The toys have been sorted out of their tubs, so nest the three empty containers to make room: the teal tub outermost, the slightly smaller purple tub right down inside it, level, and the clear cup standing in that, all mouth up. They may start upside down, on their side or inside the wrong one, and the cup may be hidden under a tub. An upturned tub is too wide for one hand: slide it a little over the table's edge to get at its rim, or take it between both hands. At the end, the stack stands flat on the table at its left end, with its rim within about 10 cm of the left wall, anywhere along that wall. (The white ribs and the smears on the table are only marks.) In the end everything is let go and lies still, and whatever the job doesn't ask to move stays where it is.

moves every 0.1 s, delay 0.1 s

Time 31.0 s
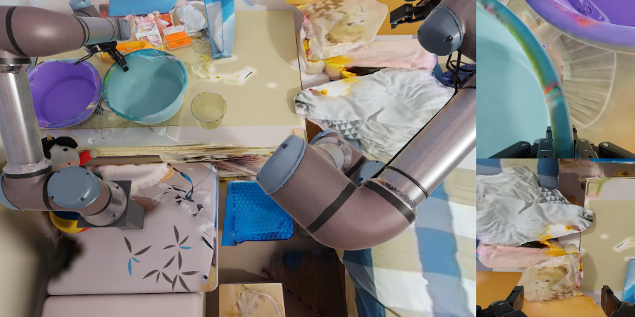C569 R613654403500588547400502497087 L375786463523595480431531566019

L500505500
L500505500
L500505500
L500504500
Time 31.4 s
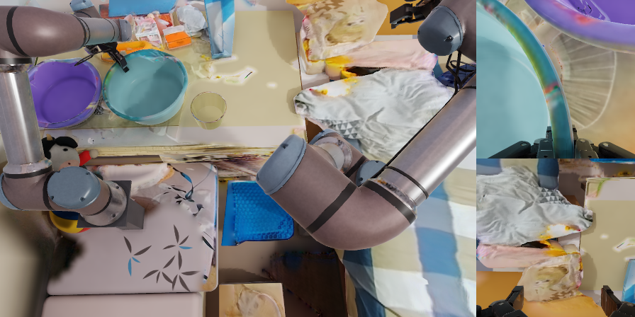C569 R613654403500588547400502497087 L375787463523595480431531566019

L500504500
L500504500
L500500500
hold
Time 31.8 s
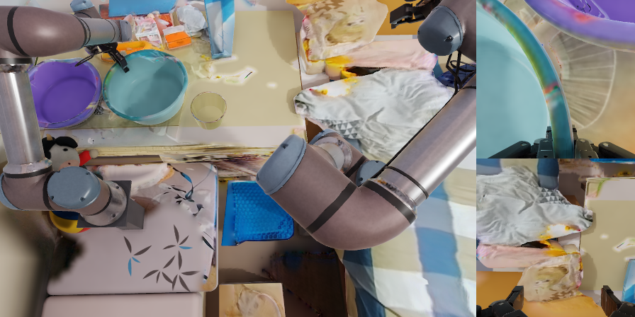C569 R613654403500588547400502497087 L375788463523595480431530566019

L500498500
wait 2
L500498501500500500540
L500498501500500500540
L500498501500500500540
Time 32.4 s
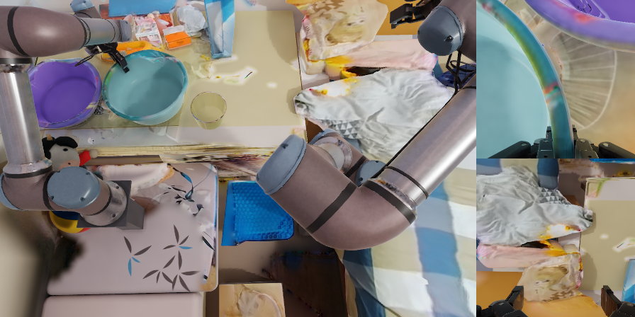C569 R613654403500588547400502497087 L375788463523595480431531566019

L500498501501500500540
L500497501501500500540
L500497500501500500533
L497486503500500500520
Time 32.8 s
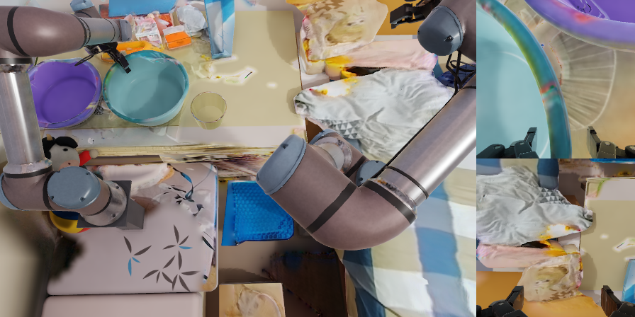C569 R613654403500588547400502497087 L375787463523595480431531566059

L494476505500500500520
L491466507500500500509
L489459509
L491447507
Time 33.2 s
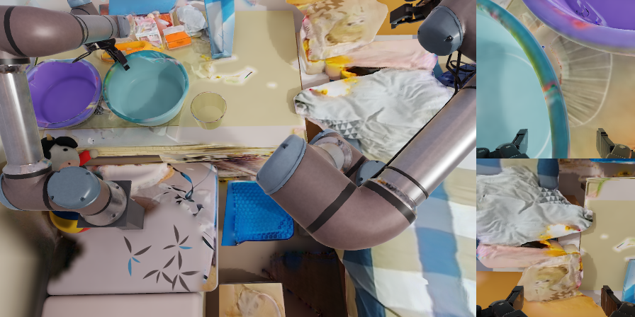C569 R613654403500588547400502497087 L373781464523595480431531566079

L494437505
L496448503
L498462501
L499478500
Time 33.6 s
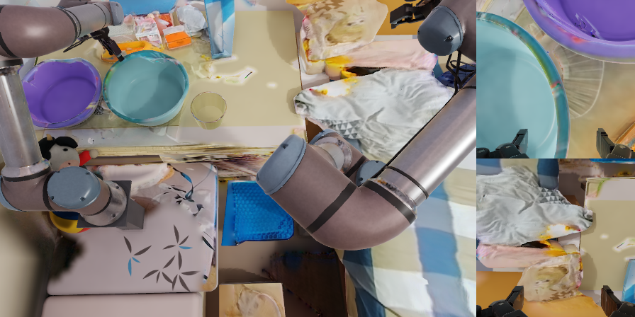C569 R613654403500588547400502497087 L372768466523595480431530566079

L499489500
L500495500
L500497500
hold
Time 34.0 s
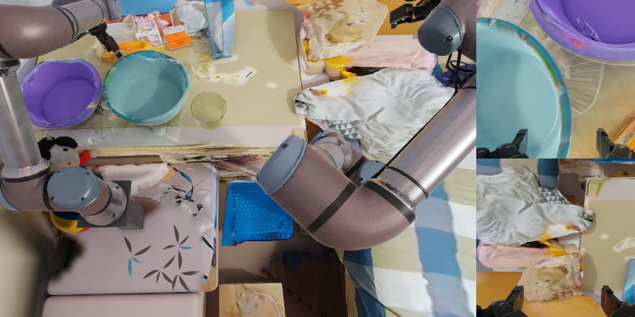C569 R613654403500588547400502497087 L372766466523595480431530566079

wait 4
L499501500
L498502500501503500500
L496503499501508501500
L493504498503513501500
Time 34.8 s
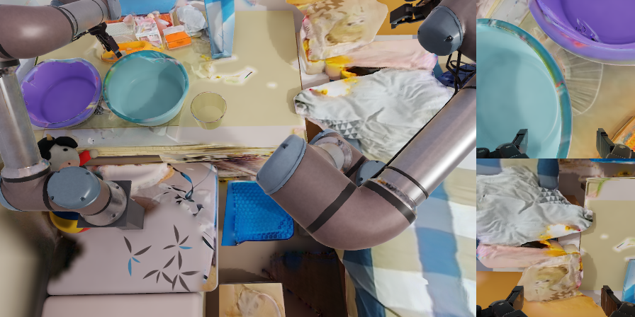C569 R613654403500588547400502497087 L372765466523595481431530566079

L490505497503518501500
L487506496504524501500
L484507496505528502500
L482507496505533502500
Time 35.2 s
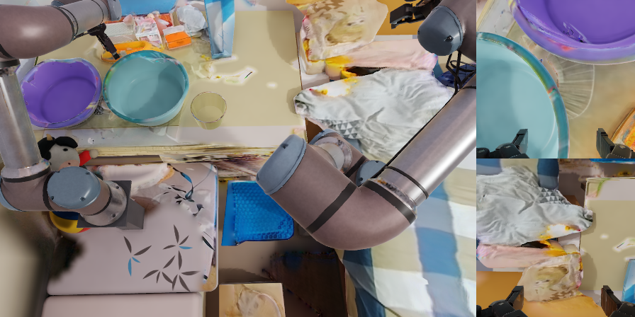C569 R613654403500588547400502497087 L369766465519596480443527578079

L479507495505537502500
L478506495505540502500
L476506495504543503500
L475506495504545503500
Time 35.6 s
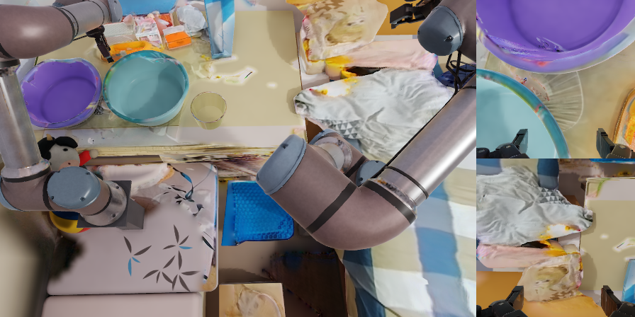C569 R613654403500588547400502497087 L364768464512597480465523591079

L474505495503547503500
L473505495502548503500
L473504495500548503500
L473503496499547503500
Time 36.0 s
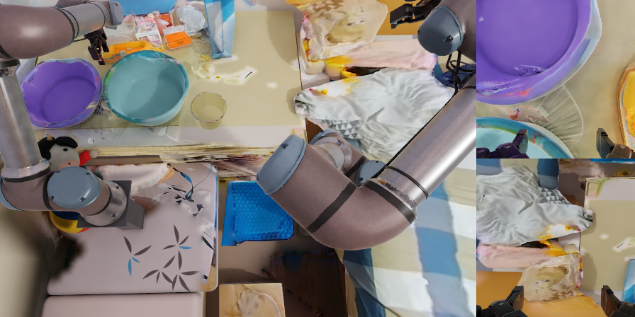C569 R613654403500588547400502497087 L358769462501598480501520598079

L474502496498546504500
L475501496497545504500
L476501496496542504500
L478500497495539503500
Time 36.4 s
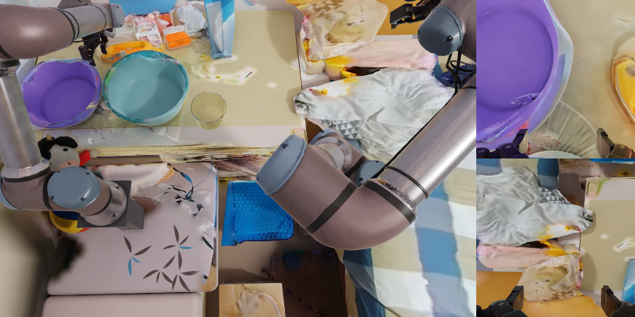C569 R613654403500588547400502497087 L352770461491598480538522590079

L480500497495536503500
L482499498495531503500
L485499498496527502500
L488499499496521502500
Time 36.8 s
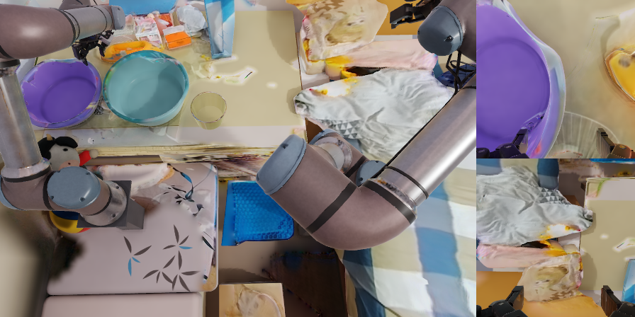C569 R613654403500588547400502497087 L346770460481596480564527572079

L491499499497515501500
L495500499498510501500
L497500499499506500500
L499500499500503500500
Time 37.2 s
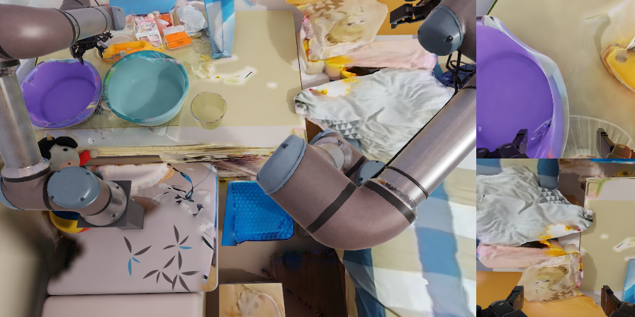C569 R613654403500588547400502497087 L344769460478596481572529563079

hold
hold
hold
hold
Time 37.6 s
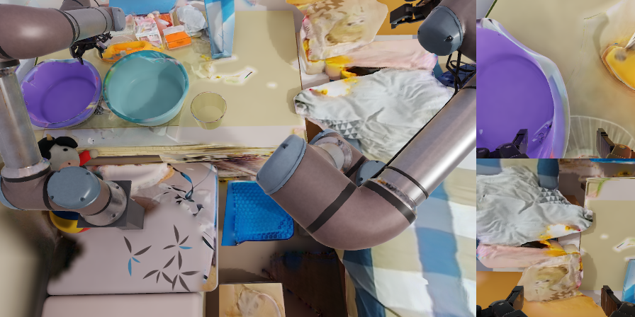C569 R613654403500588547400502497087 L344769460478596481573529562079

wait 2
L496519495
L488554483
L485571476
L485565477
L490547483
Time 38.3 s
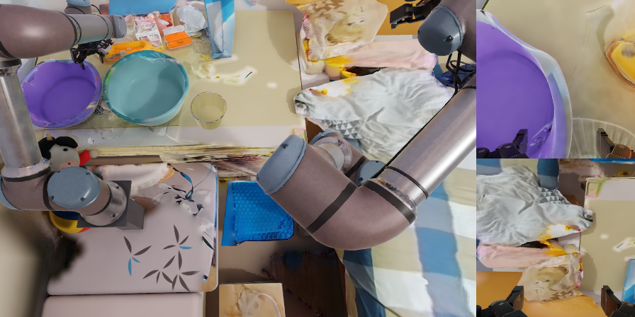C569 R613654403500588547400502497087 L343778457478596482573529562079

L494528489
L496515494
L498509496
L498505497
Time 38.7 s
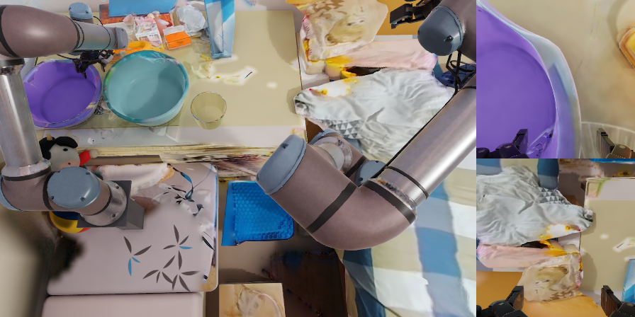C569 R613654403500588547400502497087 L341786454478596482573529562079

L499503498
L499502499
hold
hold
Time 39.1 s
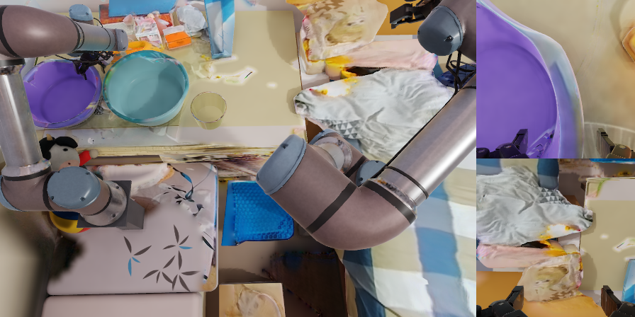C569 R613654403500588547400502497087 L341788453478596481573529562079

hold
hold
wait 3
L501499500500500500460
L501499500500500500460
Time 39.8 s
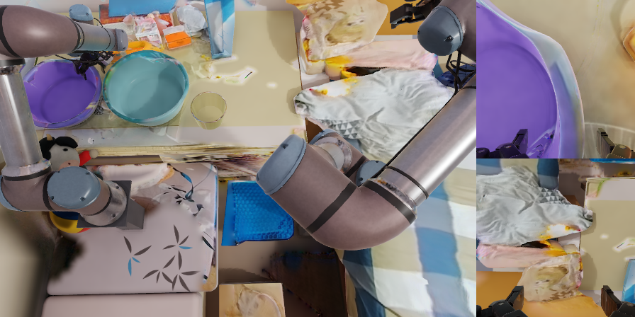C569 R613654403500588547400502497087 L341788454478596481573529562079

L501499500500500500460
hold
L500499501500500500460
L500499501500500500460
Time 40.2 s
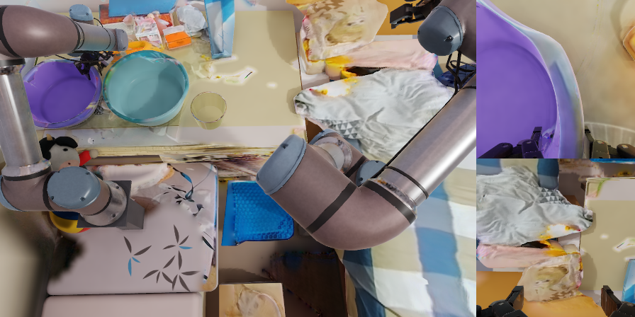C569 R613654403500588547400502497087 L341788453478596481573529562043

L500499500500500500461
L500500500500500500462
L500500500500500500473
L500500500500500500473
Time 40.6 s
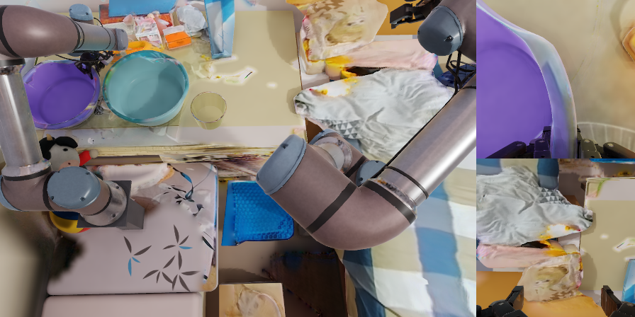C569 R613654403500588547400502497087 L341787454478596481573529562027

L500501500500500500473
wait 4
L500484500
L500468500
L500452500
L500440500
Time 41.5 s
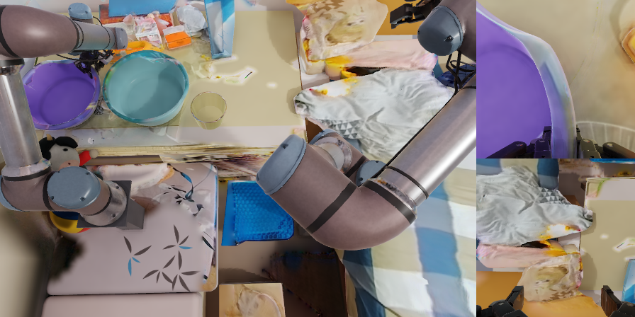C569 R613654403500588547400502497087 L341783454478596481573529562025

L500434500500500500475
L500432500500500500475
L513432500500500500476
L526433500
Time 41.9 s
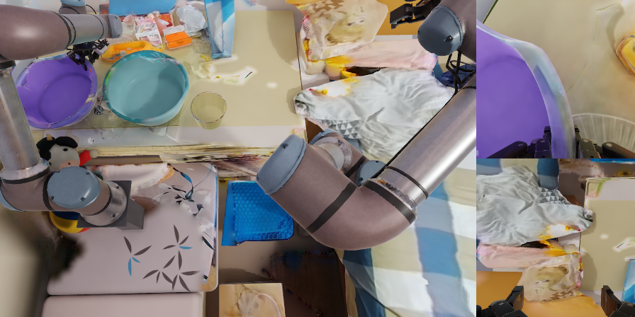C569 R613654403500588547400502497087 L341770454478596481573529562025

L539433500
L547434499
L552434499
L554434499
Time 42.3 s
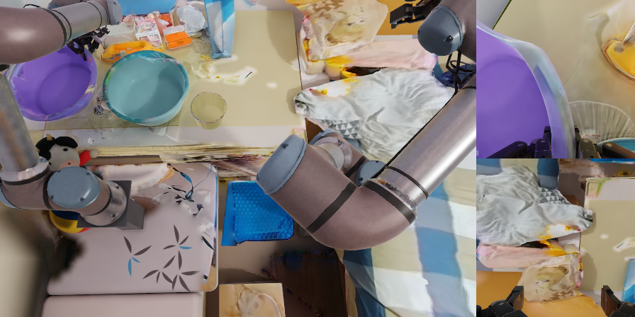C569 R613654403500588547400502497087 L349754454478596481573529562025

L541450499
L528465499
L516479499
L508489499
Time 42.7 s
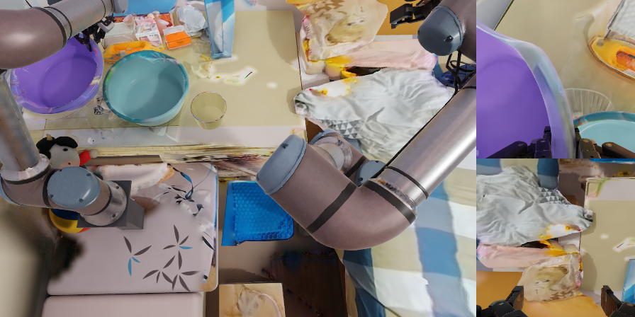C569 R613654403500588547400502497087 L360741455478596481573529562025

L504494499
L501497500
hold
hold
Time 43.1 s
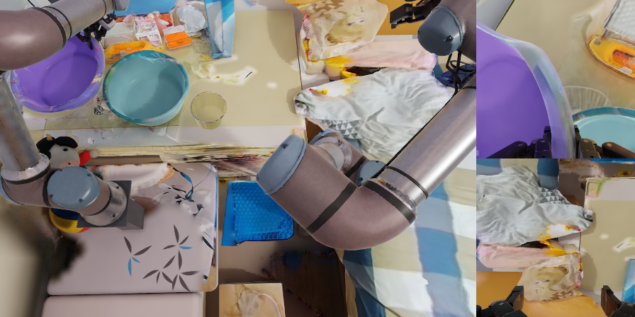C569 R613654403500588547400502497087 L361740454478596481573529562025

L498501500
L498502500
L499502500
L499502500
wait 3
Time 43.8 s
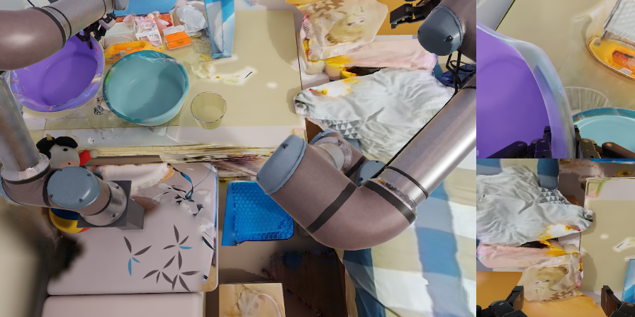C569 R613654403500588547400502497087 L361740455478596481573529562025

hold
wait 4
L510500500500503500490
L538501501500509501490
L578503499500518502490
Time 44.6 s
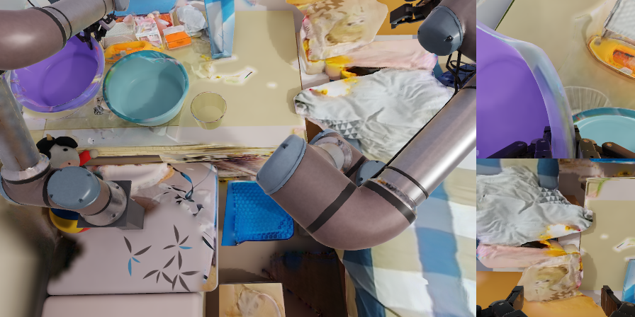C569 R613654403500588547400502497087 L362740454478596481574529561025

L621505494500528502490
L607503494500525502490
L633505483500532502490
L600503484501524502490
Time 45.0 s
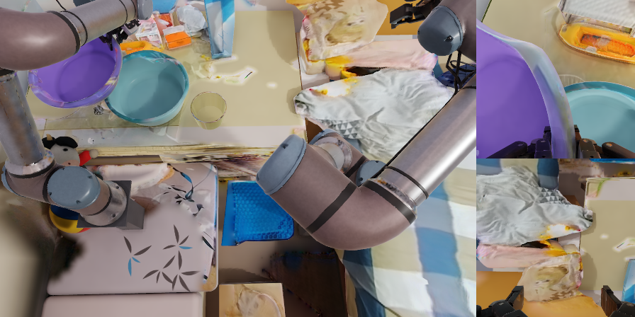C569 R613654403500588547400502497087 L387742454473595485584531545025

L623505472501530502490
L637506459501534502490
L612504464501528502490
L617505455501530502490
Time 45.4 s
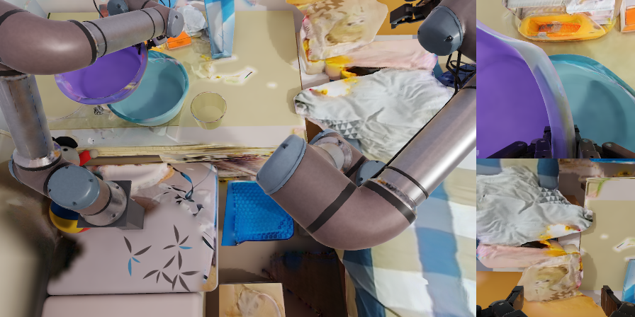C569 R613654403500588547400502497087 L417744449468595493592533522025

L605504453501528502490
L587503458501524501490
L562502469501517501490
L538500480501511500490
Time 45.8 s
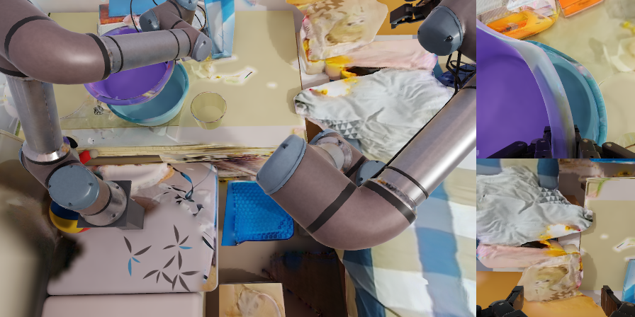C569 R613654403500588547400502497087 L441745439466594501594534502025

L520499489500506500490
L510498495500503500490
L505498498
L502498499
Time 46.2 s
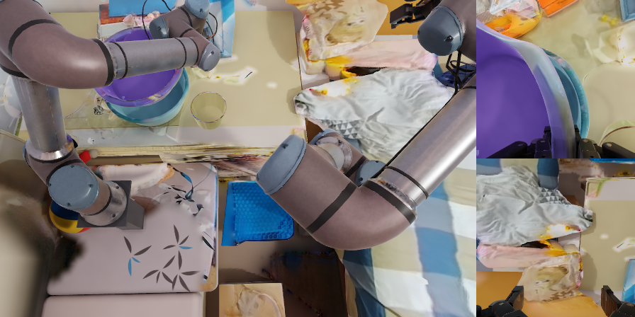C569 R613654403500588547400502497087 L445745437466594502594534498025

L501498500
L500498501
hold
hold
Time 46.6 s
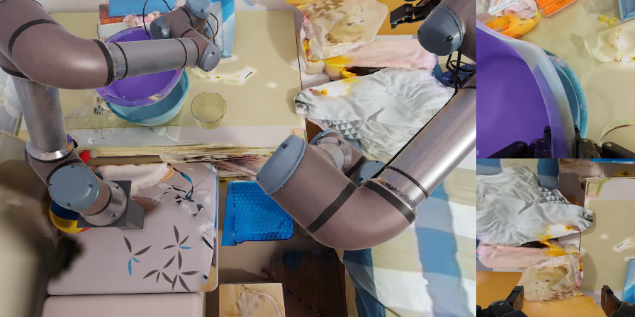C569 R613654403500588547400502497087 L446745437466594502594534497025

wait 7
L501516500
L502551501
L502584500
L500593498
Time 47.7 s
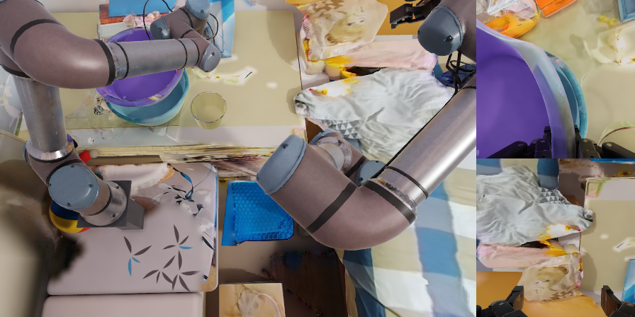C569 R613654403500588547400502497087 L446751438466594503594534498025

L499575498
L499551497
L499529497
L499515498
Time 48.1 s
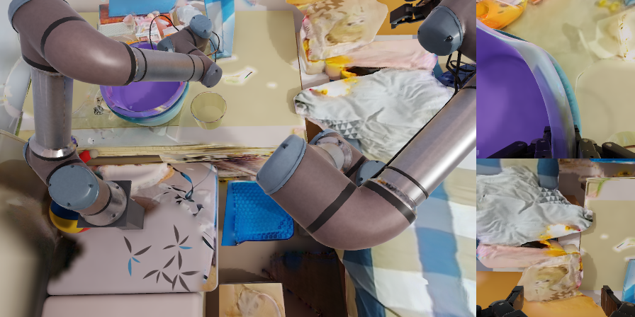C569 R613654403500588547400502497087 L446767437466594503594534498025

L500508498
L500505499
L500503499
hold
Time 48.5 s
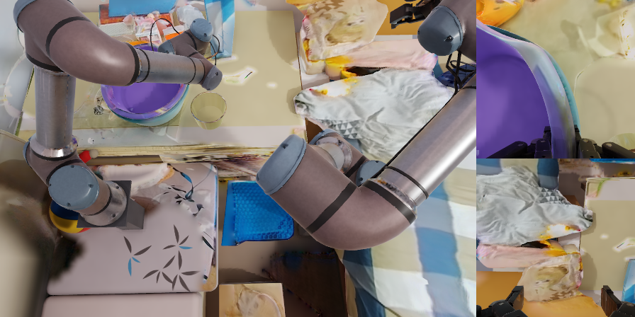C569 R613654403500588547400502497087 L446769437466594503594534498025

hold
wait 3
L490499504500499500490
L464500515500495500490
L425501529500491500490
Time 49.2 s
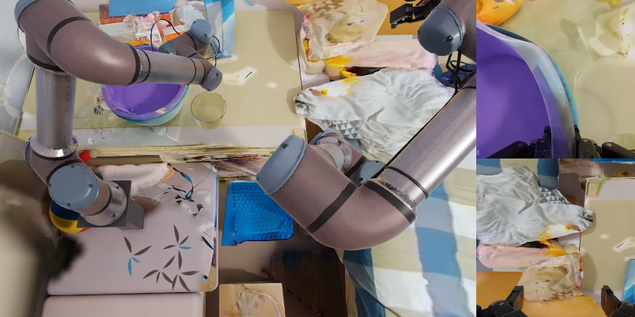C569 R613654403500588547400502497087 L445770437466594502594534498025

L380501541500485499490
L393501535501487499490
L363501534501483500490
L396500523501488500490
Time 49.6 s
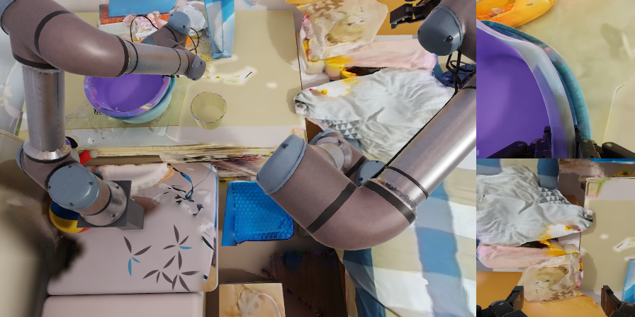C569 R613654403500588547400502497087 L423771444466594499594534507025

L368501519501484500490
L398500513500488500490
L373501507500485500490
L360501498500484500490
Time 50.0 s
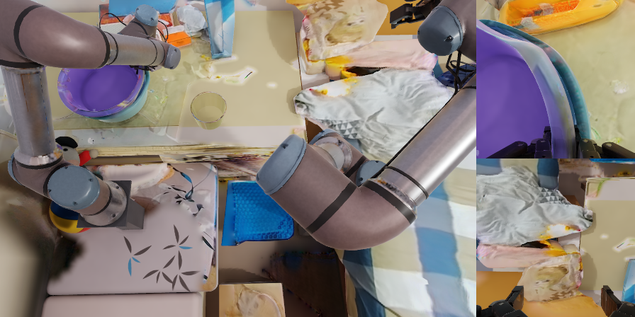C569 R613654403500588547400502497087 L392771448466594495592534519025

L385501496500487500490
L388502490500487500490
L500500500500500500490
L500500500500500500490
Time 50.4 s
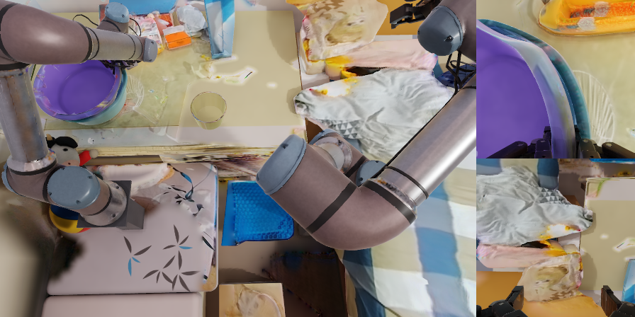C569 R613654403500588547400502497087 L371771447467594492590534527025

L517499501
L516499501
L508499501
L504499501
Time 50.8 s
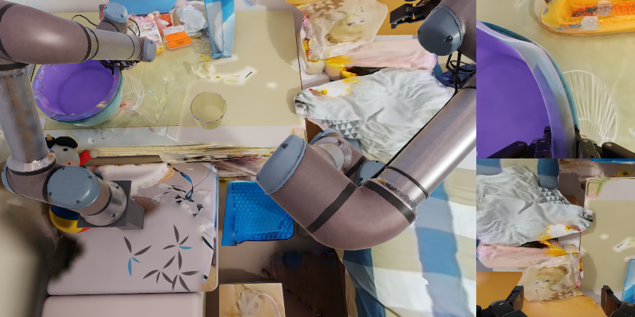C569 R613654403500588547400502497087 L373771447467594492590534526025

L502499501
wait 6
L500496500
L500492500
L494492499
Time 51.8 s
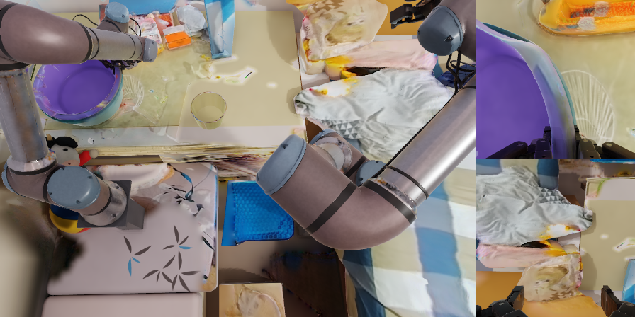C569 R613654403500588547400502497087 L373770448467594492591534526025

L488494497
L482496496
L479498495
L478499495
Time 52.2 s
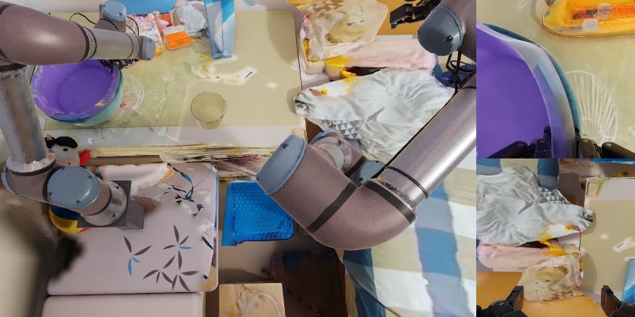C569 R613654403500588547400502497087 L372769447467594492591534526025

L479500496
L480500496
L482500496
L483500496
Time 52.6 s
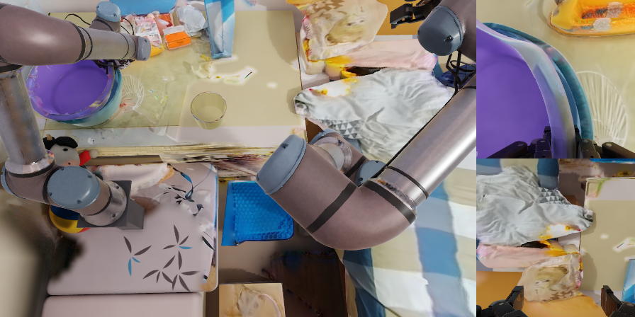C569 R613654403500588547400502497087 L367769446467594492591534526025

L485500496
L486500497
L487501497
L489501497
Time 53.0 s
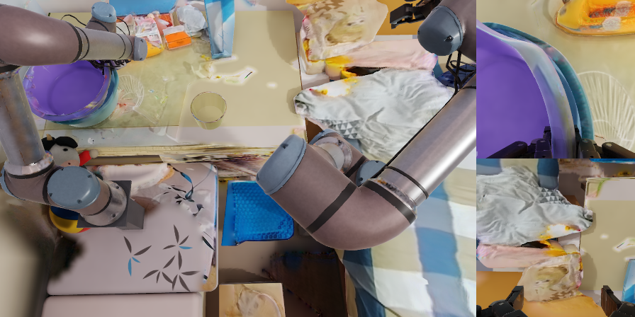C569 R613654403500588547400502497087 L363769445467594492591534526025

L490501498
L491500498
L491500498
L492500498
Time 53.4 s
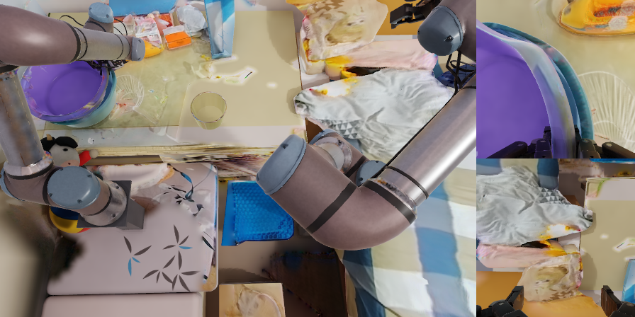C569 R613654403500588547400502497087 L361769445467594492591534526025

L492500498
L493500498
L494501498
L494501498
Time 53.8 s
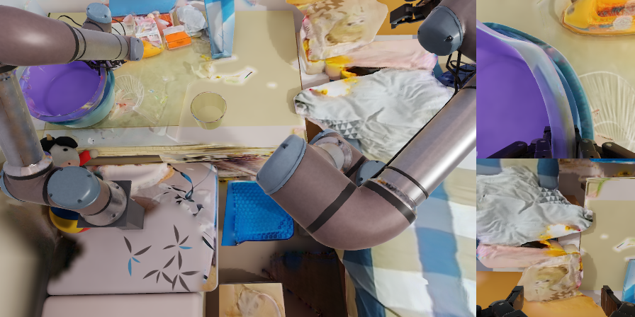C569 R613654403500588547400502497087 L360769444467594492591534526025

L495501498
L495500498
L495500499
L495500499
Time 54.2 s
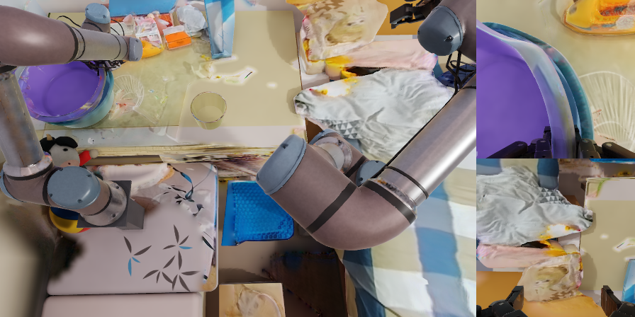C569 R613654403500588547400502497087 L358769444467594492591534526025

L495500499
L495500499
L495500499
L495501498
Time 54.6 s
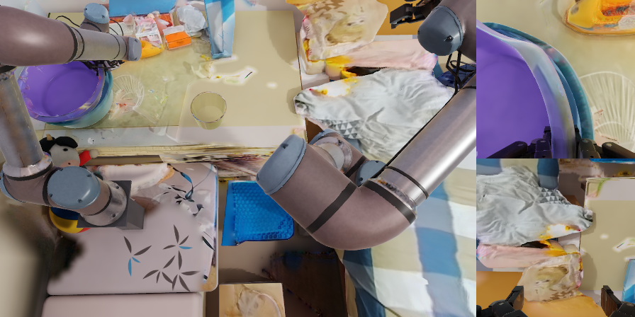C569 R613654403500588547400502497087 L358769444467594492591534526025

L495501498
L496501499
L497500499
L498500499
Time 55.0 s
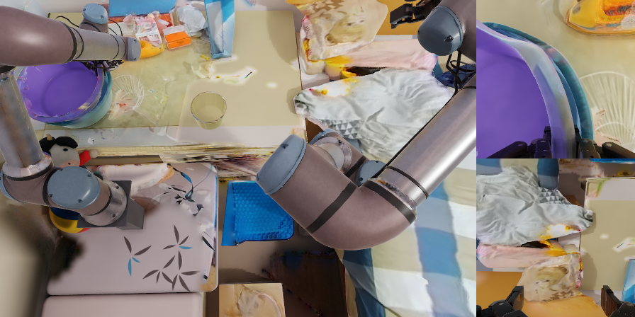C569 R613654403500588547400502497087 L357769444467594492591534526025

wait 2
L500501499
L501501500
L502501500
L504501500
L504501500
L505501500
L505502500
L505502500
